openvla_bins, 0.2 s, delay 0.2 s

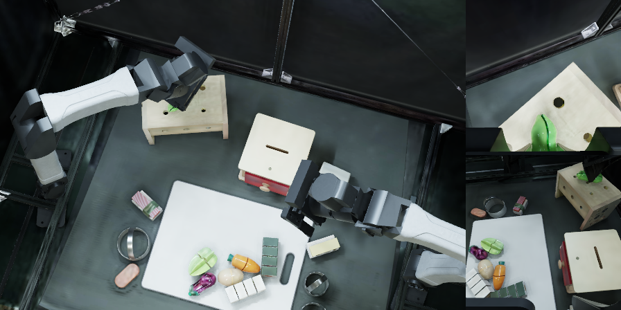R 137 107 1401, -68 -8 73, 40 -88 27, 74. L -125 -139 1570, 25 -15 96, 80 59 -12, 30. Camera 1614, 0 -28 -96

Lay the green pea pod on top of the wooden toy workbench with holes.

128 128 128 128 128 128 255 128 128 128 128 127 128 160
